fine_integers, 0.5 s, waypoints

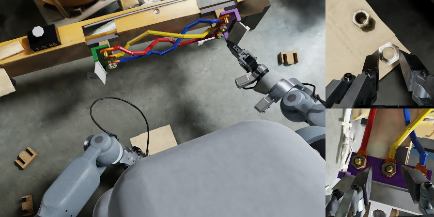R 379 -320 279, 93 34 -15, 5 29 96, 41. L 117 96 42, -26 -28 -93, -75 66 1, 25. Camera 101 23 1206, 16 -6 -98, -35 -94 0
37934,-31969,27880,8782,16682,11957,4143,11678,9607,4162,11443,-25288,2155,2487

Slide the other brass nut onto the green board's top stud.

31272,-22968,21973,8774,21727,10340,4196,22637,8892,15640,13652,-27357,9260,0
